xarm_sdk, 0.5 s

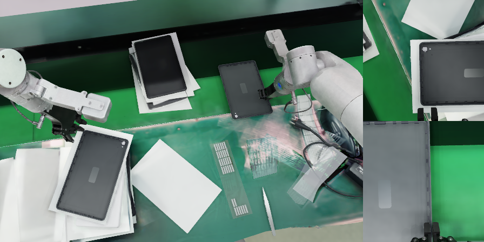R 580 -188 10, 22 6 -97, 28 -96 0, 3. L 359 282 187, 4 -25 -97, -99 11 -7, 9. Camera 123 19 852, 38 5 -92, 12 -99 0
right.set_servo_cartesian([579.8, -188.5, 10.4, 179.9, -13.3, 16.4])
right.set_gripper_position(37)
left.set_servo_cartesian([359.2, 281.7, 187.0, -176.1, -14.1, -97.0])
left.set_gripper_position(113)

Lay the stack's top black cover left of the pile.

right.set_servo_cartesian([560.8, -178.4, 51.9, 187.9, -13.1, 13.5])
right.set_gripper_position(119)
left.set_servo_cartesian([369.5, 242.0, 119.4, -176.5, -14.0, -97.1])
left.set_gripper_position(112)
